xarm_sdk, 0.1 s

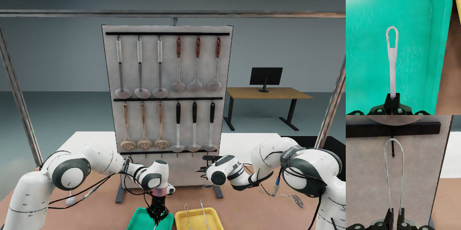R 640 -227 250, 86 -5 -50, -6 -100 0, 11. L 355 96 96, -28 7 -96, -22 -98 -1, 6. Camera -394 -2 1057, 92 1 -38, 2 -100 0
right.set_servo_cartesian([640.0, -227.0, 250.0, 179.5, -60.0, -2.9])
right.set_gripper_position(101)
left.set_servo_cartesian([354.7, 95.9, 95.9, -179.6, 17.0, -12.6])
left.set_gripper_position(59)

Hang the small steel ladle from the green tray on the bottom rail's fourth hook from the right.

right.set_servo_cartesian([640.1, -226.9, 249.9, 179.5, -59.9, -2.8])
right.set_gripper_position(2)
left.set_servo_cartesian([356.9, 93.7, 95.7, -179.7, 16.7, -12.5])
left.set_gripper_position(0)
